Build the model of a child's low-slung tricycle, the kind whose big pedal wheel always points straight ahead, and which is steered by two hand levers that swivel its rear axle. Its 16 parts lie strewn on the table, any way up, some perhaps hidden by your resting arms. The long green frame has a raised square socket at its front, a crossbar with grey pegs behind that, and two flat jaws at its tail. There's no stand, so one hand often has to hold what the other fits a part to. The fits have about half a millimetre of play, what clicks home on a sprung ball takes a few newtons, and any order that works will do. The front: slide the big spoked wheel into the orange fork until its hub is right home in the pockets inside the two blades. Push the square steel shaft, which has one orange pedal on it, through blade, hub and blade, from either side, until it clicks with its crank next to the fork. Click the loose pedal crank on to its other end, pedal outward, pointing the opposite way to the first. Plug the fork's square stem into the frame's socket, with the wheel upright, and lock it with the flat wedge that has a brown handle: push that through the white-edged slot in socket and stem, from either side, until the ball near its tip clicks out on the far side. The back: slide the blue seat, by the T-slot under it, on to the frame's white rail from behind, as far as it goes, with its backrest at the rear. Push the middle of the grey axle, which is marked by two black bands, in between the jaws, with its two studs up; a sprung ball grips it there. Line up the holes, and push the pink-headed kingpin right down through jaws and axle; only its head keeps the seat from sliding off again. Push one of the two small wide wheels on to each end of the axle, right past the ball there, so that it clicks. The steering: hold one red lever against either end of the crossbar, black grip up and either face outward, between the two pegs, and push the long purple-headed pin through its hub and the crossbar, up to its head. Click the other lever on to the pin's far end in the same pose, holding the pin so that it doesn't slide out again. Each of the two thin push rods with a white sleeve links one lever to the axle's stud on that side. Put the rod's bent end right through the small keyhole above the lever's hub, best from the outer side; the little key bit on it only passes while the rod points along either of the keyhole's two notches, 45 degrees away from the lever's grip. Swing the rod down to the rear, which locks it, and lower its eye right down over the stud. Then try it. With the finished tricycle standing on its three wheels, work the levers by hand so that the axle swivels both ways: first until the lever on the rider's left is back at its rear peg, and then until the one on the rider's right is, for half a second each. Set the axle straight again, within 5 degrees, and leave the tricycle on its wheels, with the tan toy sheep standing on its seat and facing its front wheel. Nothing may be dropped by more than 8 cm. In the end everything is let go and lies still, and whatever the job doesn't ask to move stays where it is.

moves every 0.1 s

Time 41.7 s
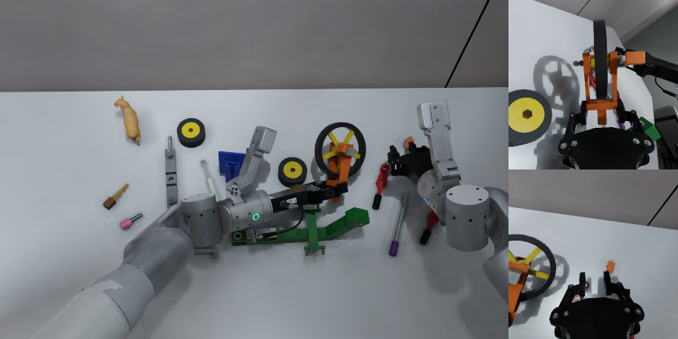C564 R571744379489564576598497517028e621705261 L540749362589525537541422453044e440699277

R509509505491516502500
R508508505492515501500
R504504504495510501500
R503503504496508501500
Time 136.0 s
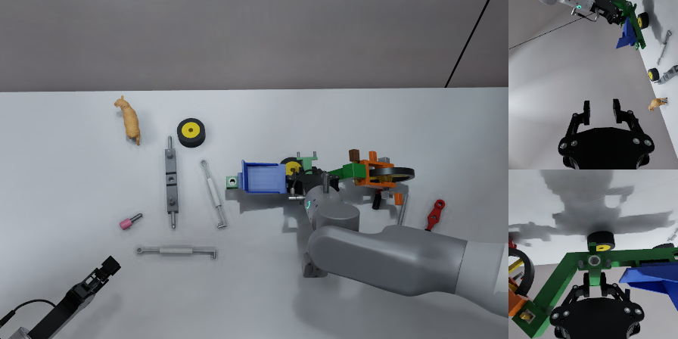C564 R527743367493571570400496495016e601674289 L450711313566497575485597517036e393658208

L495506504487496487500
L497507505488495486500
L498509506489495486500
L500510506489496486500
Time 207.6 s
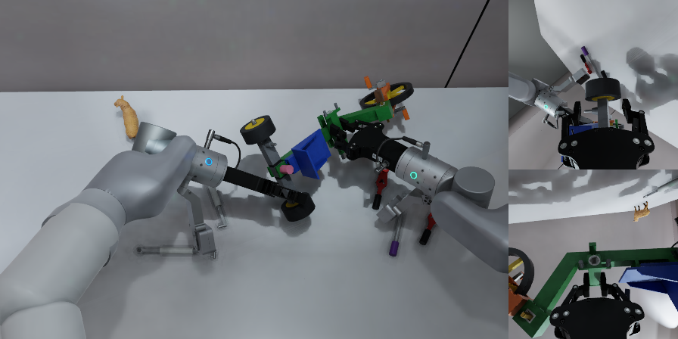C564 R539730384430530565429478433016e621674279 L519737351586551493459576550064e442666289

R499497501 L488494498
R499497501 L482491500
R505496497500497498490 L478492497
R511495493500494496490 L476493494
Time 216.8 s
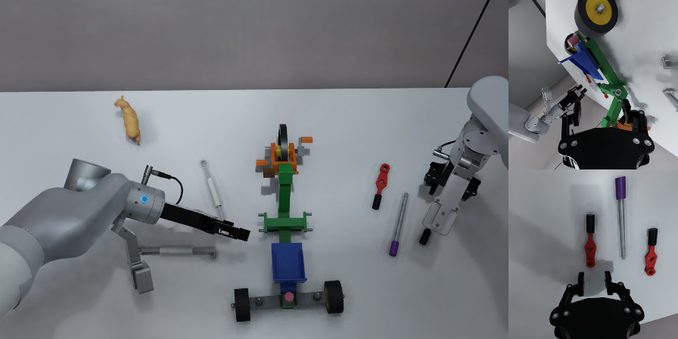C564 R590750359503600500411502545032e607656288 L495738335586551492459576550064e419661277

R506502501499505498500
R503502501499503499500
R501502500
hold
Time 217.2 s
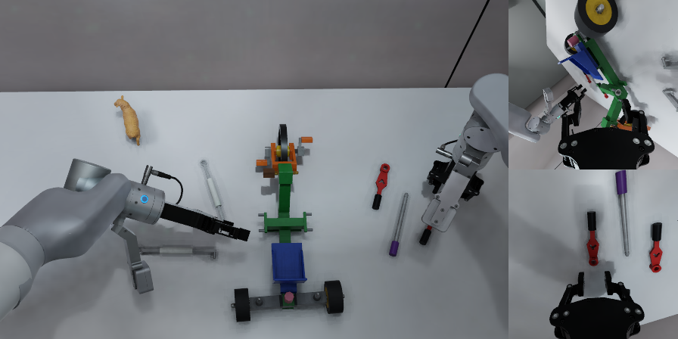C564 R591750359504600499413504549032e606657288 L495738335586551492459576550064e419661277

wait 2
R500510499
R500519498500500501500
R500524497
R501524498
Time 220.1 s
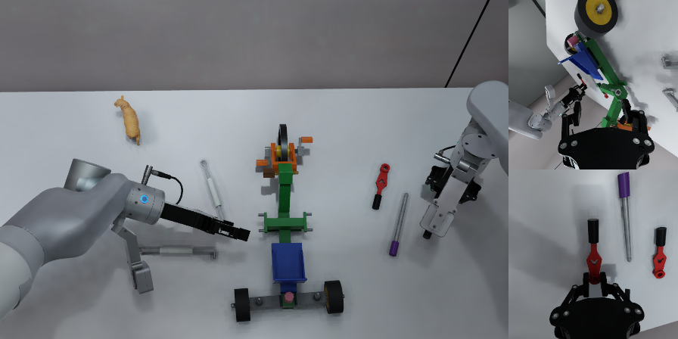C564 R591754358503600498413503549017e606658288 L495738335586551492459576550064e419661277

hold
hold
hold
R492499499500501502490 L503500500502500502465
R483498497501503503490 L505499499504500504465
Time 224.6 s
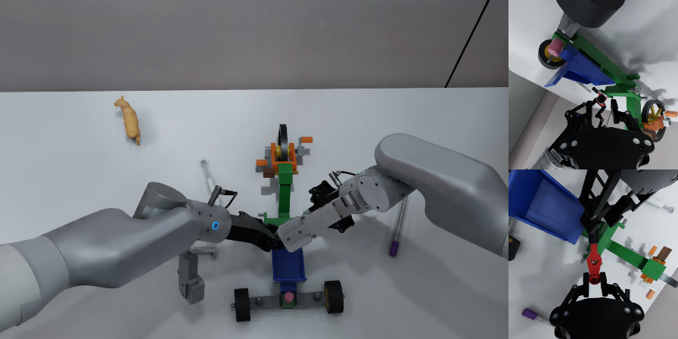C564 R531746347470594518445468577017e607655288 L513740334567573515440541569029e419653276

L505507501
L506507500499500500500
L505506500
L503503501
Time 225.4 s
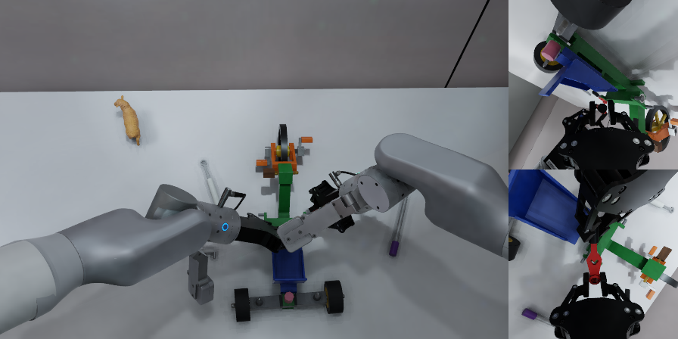C564 R531746348470594518445468577017e607655288 L516743335567573515440541568016e421655279

L501502500500500500482
L501501500500500500489
L500501499499500500489
L500500499499500500489
hold
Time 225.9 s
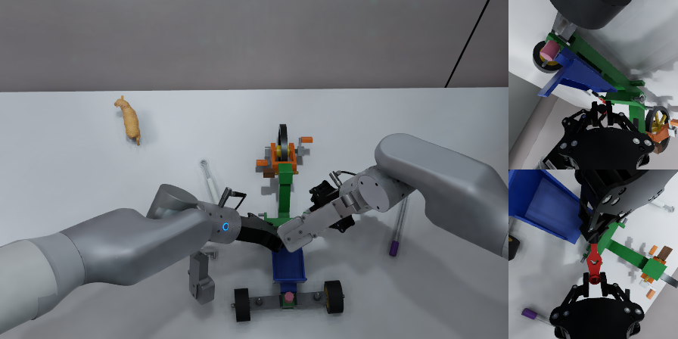C564 R531746348471594518445468577017e607655288 L516744335567573515440542568012e422655279

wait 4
R500499499500500500514
R500498499500500500509
R500499499500500500506
hold
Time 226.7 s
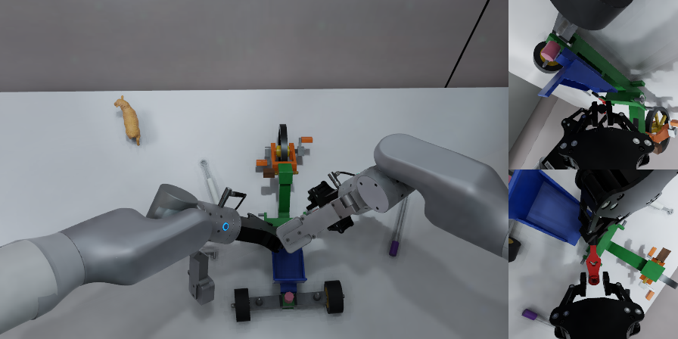C564 R530745347470594518445468577026e608655288 L516744335567573514440542568012e422655279

R502500501
R502500501
R502500501
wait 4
R503495499
R504490498
R507482497
R508475495
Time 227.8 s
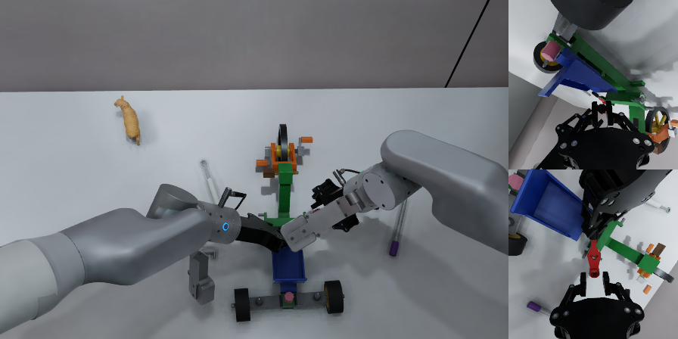C564 R532740346471594517445469577026e610653286 L516744335567573514440542568012e422655279

R509478495501504503500
R508485495501507505500
R508496494502512507500
R507502494503516509500
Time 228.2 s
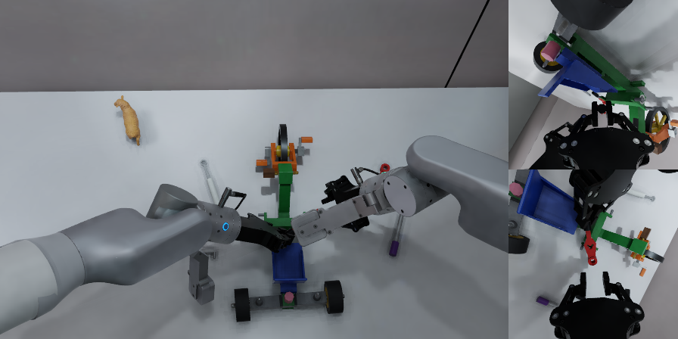C564 R536735345466591525459462583026e618652282 L516744335567573514440542568012e422655279

R508507491502516509500
R508508491502516509500
R507507491502516509500
R508508491502516509500
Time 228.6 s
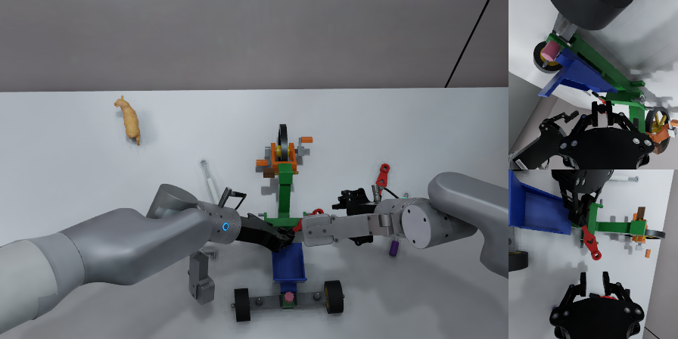C564 R539738343463585538486455588026e627658275 L516744335567573514440542568012e422655279

R507508492502516509500e519525482
R508508491502516509500e517527482
R507508491502517510500
R507508491502517510500
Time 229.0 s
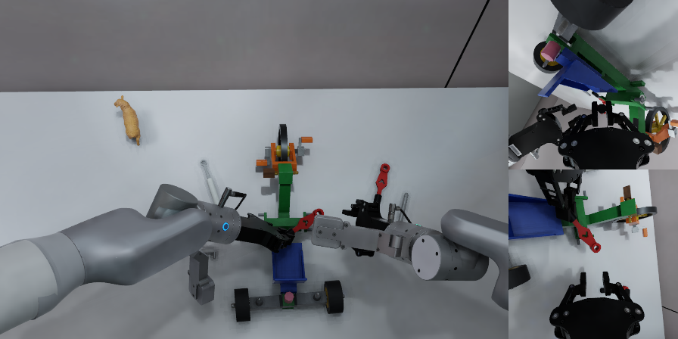C564 R542740341463578551515451586026e633667269 L516744335567573514440542568012e422655279

R507508491502516509500
R508508491502516509500
R508508492502516509500
R508509491502517509500
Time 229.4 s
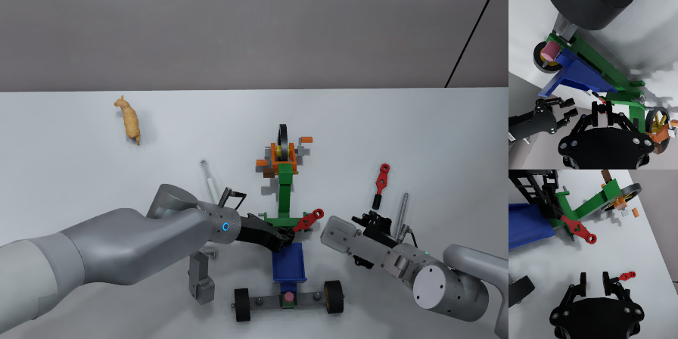C564 R546743339467570563542451577026e636676263 L516744335567573514440542568012e422655279

R508508492502517509500
R508508491502516509500
R509507492502516509500
R509508491502517509500
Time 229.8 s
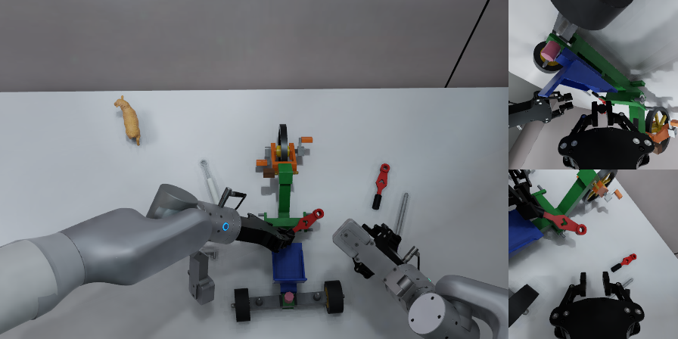C564 R550745337475564573565455561026e637684258 L516744335567573514440542568013e422655279

R509508493503517509500
R506509492502516509500
R504508491502516510500
R504507491502516510500e493524490
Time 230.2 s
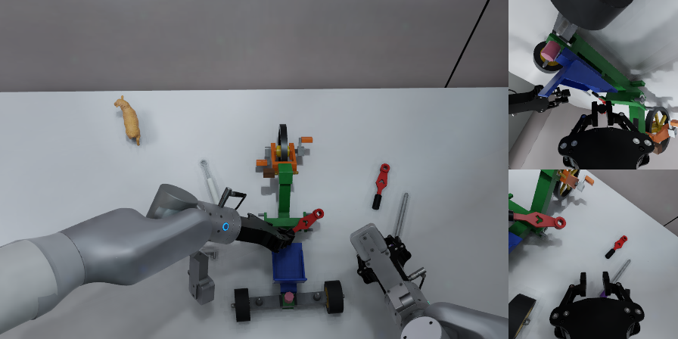C564 R554748335487557581584463540026e636692255 L516744335567573514440542568013e422655279

R504508491502516509500e491525490
R504508492502516510500
R505509492502516510500
R507509493502517509500
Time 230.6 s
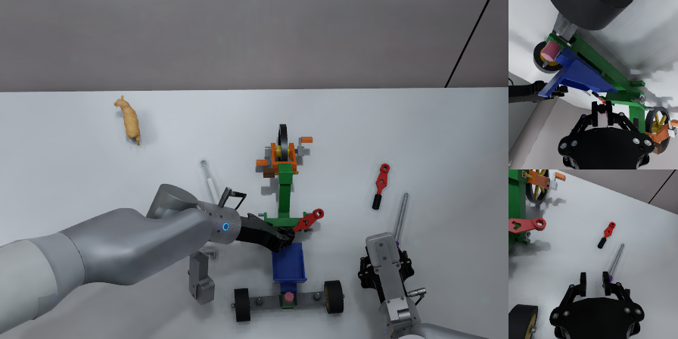C564 R557750333500553585595474516026e632701251 L516744335567573514440542568013e422655279

R506509493502516509500
R506508493502516509500e485526485
R507508493502516509500e483528482
R507508493501516509500
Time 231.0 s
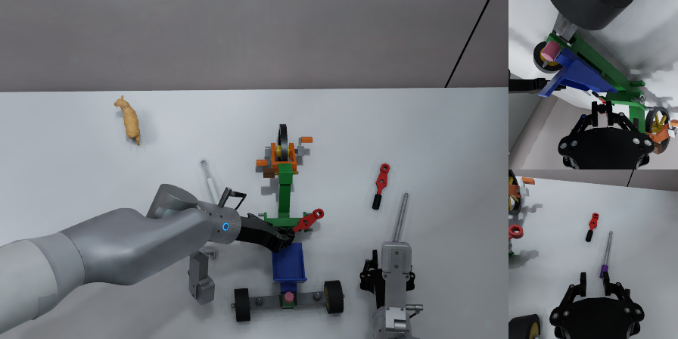C564 R561753330513550585599486493026e626710246 L516744335567573514440542568013e422655279

R505506495501511506500
R503505496501509505500
R505505496501510505500
R505508494500511507500
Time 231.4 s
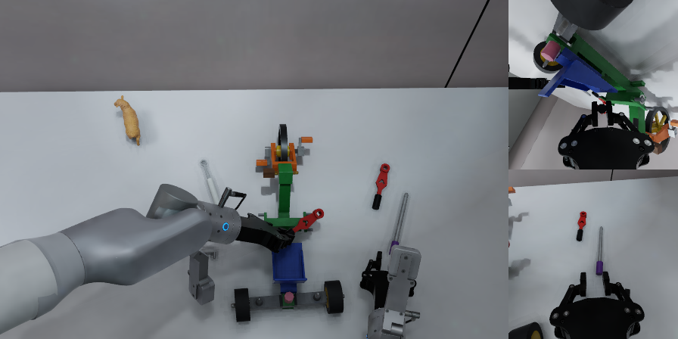C564 R562754329521550584598494479026e619719237 L516744335567573514440542568013e422655279

R504506495500507504500
R504504496500506503500e483514479
R504503497501507504500e480515478
R502505496499505503500
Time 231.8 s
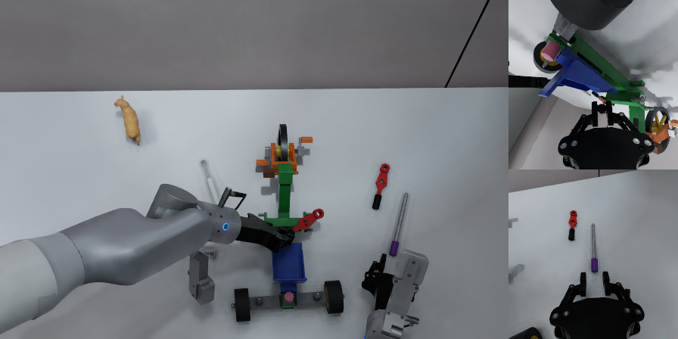C564 R564755328526550583595499470026e613724229 L516744335567573514440542568013e422655279

R501503498
hold
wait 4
R502505507
R505509514500500501500
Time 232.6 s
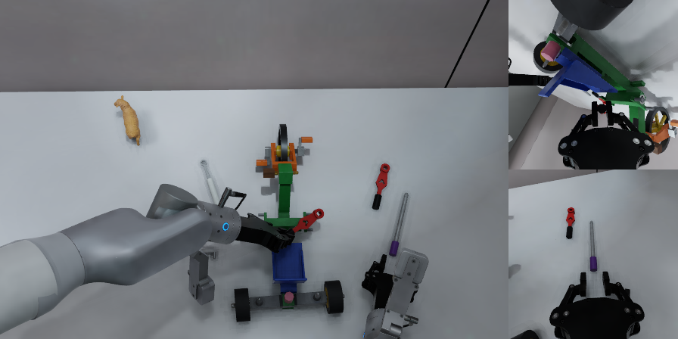C564 R565757329527551582595499469026e611725229 L516744335567573514440542568013e422655279

R507510519e489506494
R508510520e485508492
R506511512
R505506509
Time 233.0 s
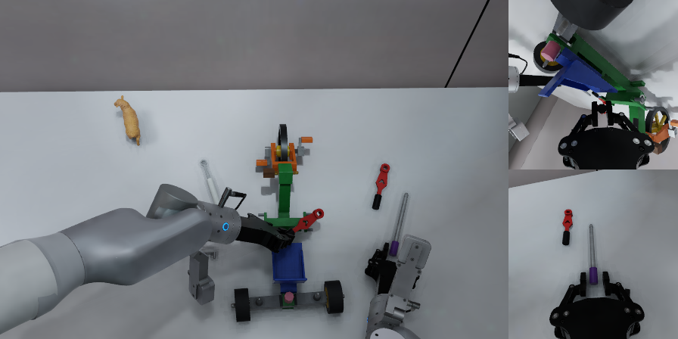C564 R567761336527551582595500469026e608727227 L516744335567573514440542568013e422655279

R501502506500500501480
R501500504501500501480e489505492
R500499503501500500483e489505491
R500503499499501500488
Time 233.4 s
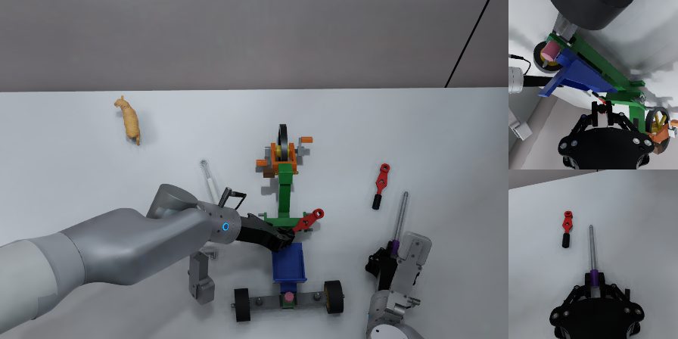C564 R567761337527551582595501469012e605728226 L516744335567573514440542568013e422655279

R500500500500500500488
R500500500500500500488
hold
R500495501
R500491500
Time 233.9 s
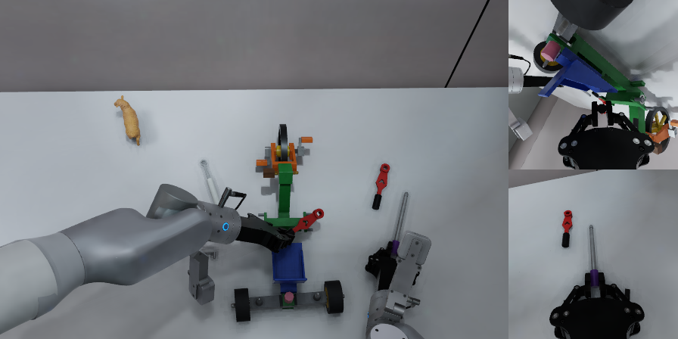C564 R567761337527551582595500469012e605729226 L516744335567573514440542568013e422655279

R500483500
R500479501e488505491
R500481502e485506489
R499488499
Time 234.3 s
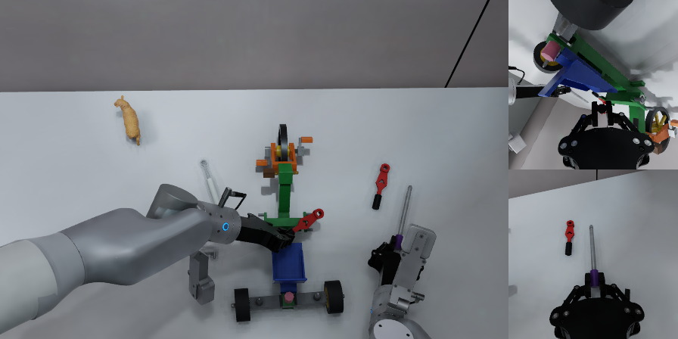C564 R567754338527551582595500469012e601730224 L516744335567573514440542568013e422655279

R500493500
R499497500e496501497
Re496501496
hold
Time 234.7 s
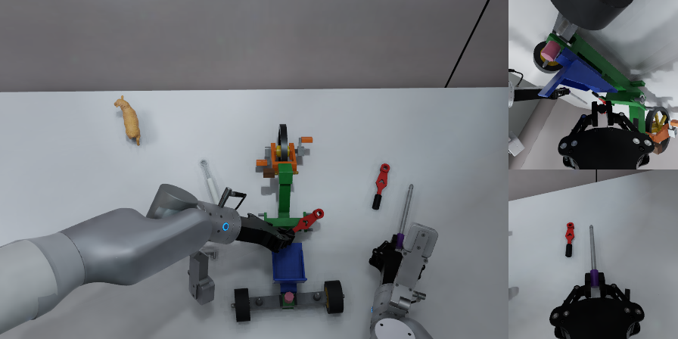C564 R568753337527551582595500468012e600730223 L516744335567573514440542568013e422655279

hold
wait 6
L501498501499497499490
L502496501497495498490
L503492501493492495490
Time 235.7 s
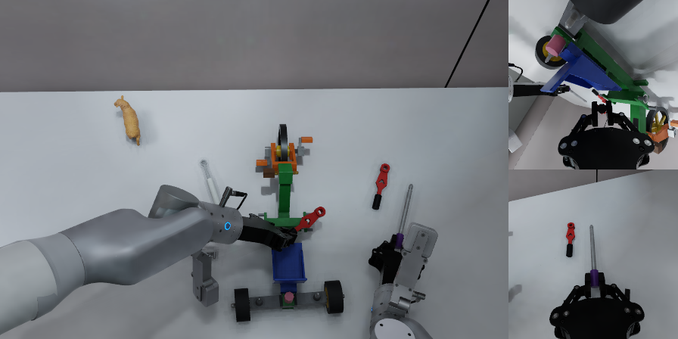C564 R567753337527551582595500469012e600730223 L517742335568572515438546563013e421656278

R500500499e488503490 L503489501491488493490
Re485504488 L502489502490486492490
R501502498 L503489501490487492490
L503490502490487492490
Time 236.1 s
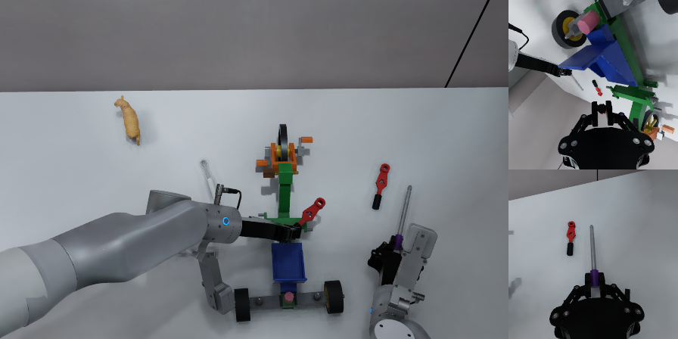C564 R567753337526551582595501469012e597731220 L519737335573566518434562543013e419657276

L504491502490487492490
Re488503490 L503493501490486492490
R500500499e486503489 L503493501490486492490
R499502498 L503494500490487492490
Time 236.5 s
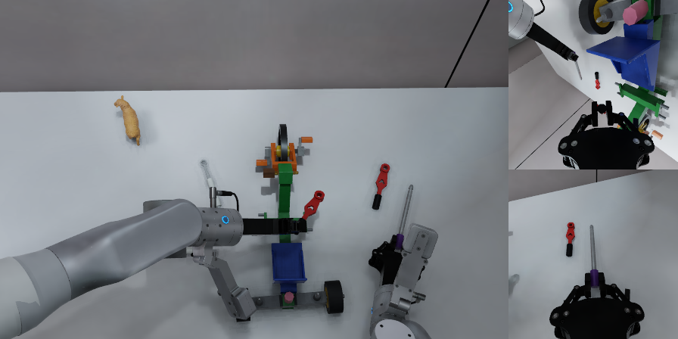C564 R567753337527551582595501468012e594732218 L521734336577560524436574519013e416659275

L504494501490487492490
R500500500 L504495501490487492490
Re490502492 L504495501490487492490
R500500500501497500490e497500491 L503495500489487492490
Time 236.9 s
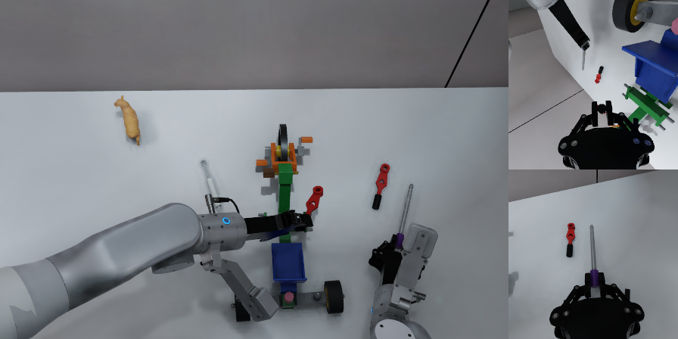C564 R567752337526551582595501470012e594732217 L524731337578554530444583495013e415662273

R500501500501494500490 L503495500489487492490
R503500502502488497490 L504496501490487492490e495512494
R504500503502483496490 L504497500490487492490e495513495
R506500503503482496490 L504498499489487492490
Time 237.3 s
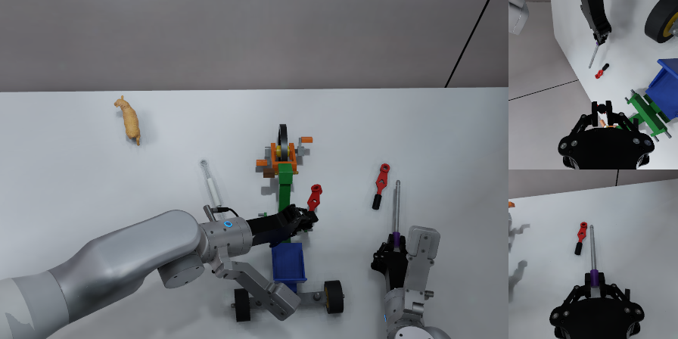C564 R566753338510548587599500489012e605728216 L526729337578550538458586472012e413666271

R505499503503482496490 L504498500490487492490
R505500503503482496490 L504498500490487492490
R505500504503482496490 L504499499489487492490
R506501504503482495490 L504499500490487492490
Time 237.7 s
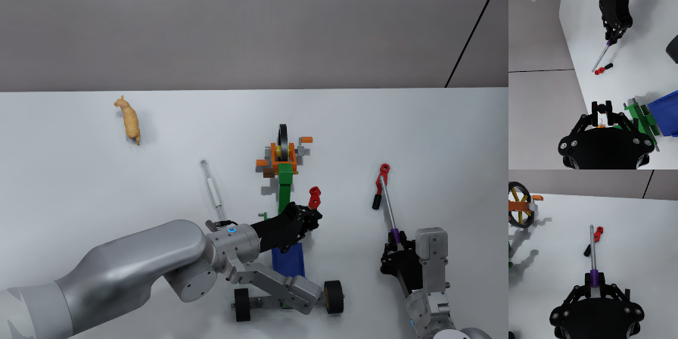C564 R566752339490544589599497513012e619721216 L527729338576548545473585454012e413668271

R506502504503482495490 L505499500490487492490
R506501504503482495490 L506500499490487491490
R506501504502482495490 L507500499490488491490
R506501505503482495490 L506501498489488492490
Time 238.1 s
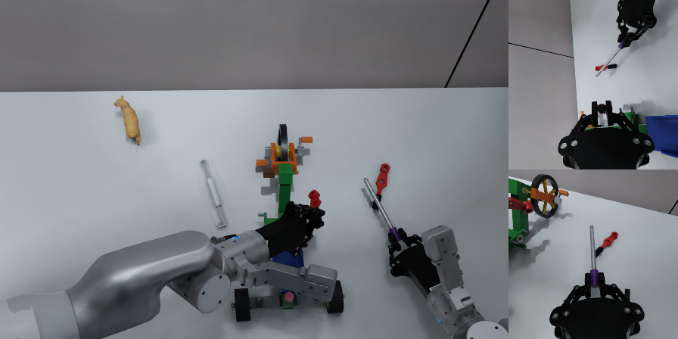C564 R566752341465542584590491542012e632711219 L529728339571546554497578437012e414673270

R506501506503482496490 L506500499490488492490
R506503504502482496490 L507501499490488491490
R506502505503482495490 L507502499489487491490
R506503505503482495490 L507503499489487492490
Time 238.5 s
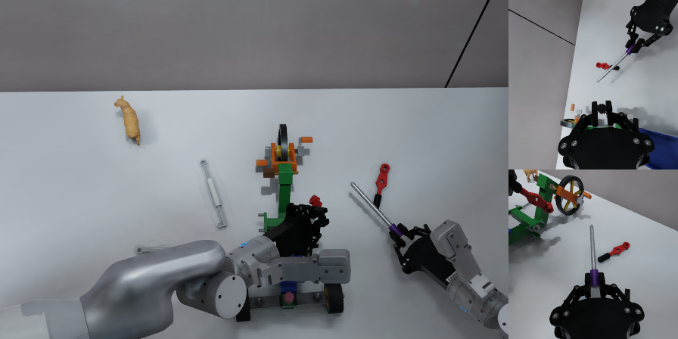C564 R566752342444540573575486565012e637705224 L530729339565546560520566428012e416679271

R506503505503482495490 L508502498490488492490
R507503505503482495490 L508503498490488491490e509524498
R507503505503483496490 L508504499490488491490e510525498
R507503506502483496490 L507506498489487491490
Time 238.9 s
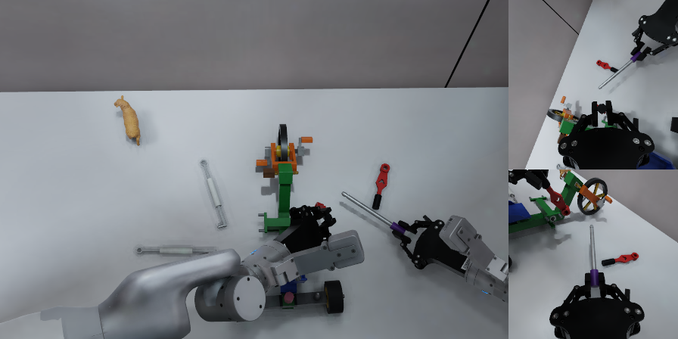C564 R567752343428540557554480582012e637703232 L533730340559548565541552425012e420687271

R504503505502482496490 L507505499489487492490
R502501506503482496490 L508506499490487492490
R502502506503482496490 L508507499490487491490
R502502506502482497490 L506509499490488491490
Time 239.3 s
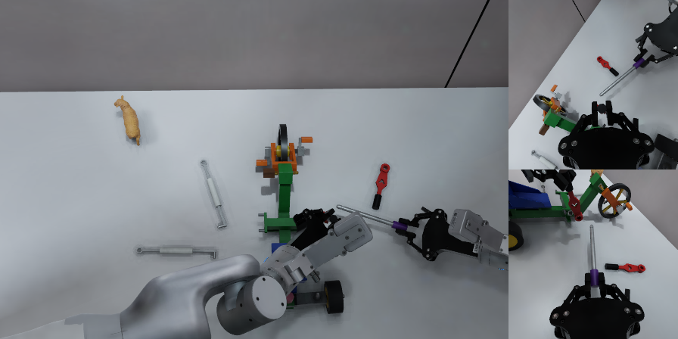C564 R568752344417541537528474592012e633703243 L535732340551551569561535429012e425696270

R502503506502482497490 L504509499490488492490
R502503506502483497490 L497507499493492494490
R501502506502484497490 L492504499496496496490
R500502504501491498490 L491502501498497498490
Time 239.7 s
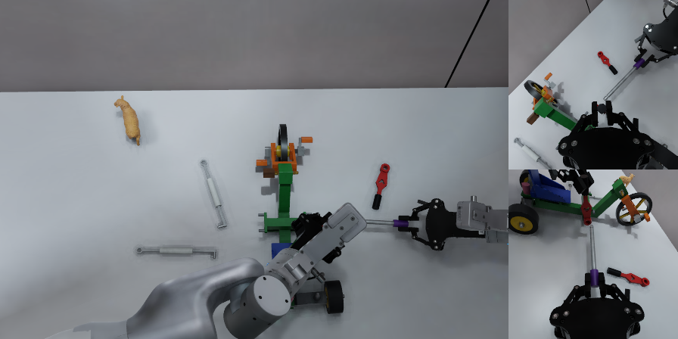C564 R568752346411543519505470595012e626703257 L534734339548553569570524433012e427700268

R496502503500496498490 L493501501
R492505498499496498490e499493509 L494500500
R490503499500496499490e499492510 L493500501
R495505498500497498490 L494500501
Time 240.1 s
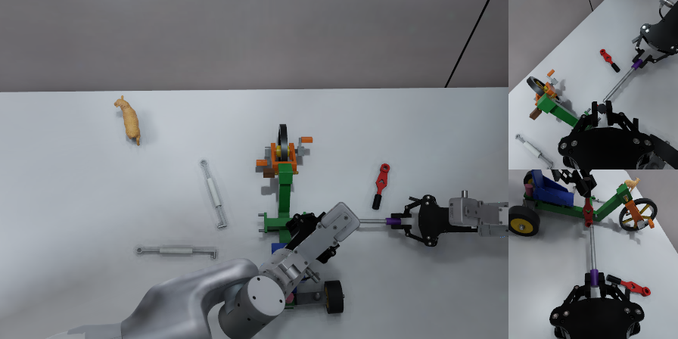C564 R565752346411543514500469595012e625701261 L532734339548553570571523433012e425700267

R497504499 L496500501
R494503499 L498500501
R493503498
R495503497e502495503
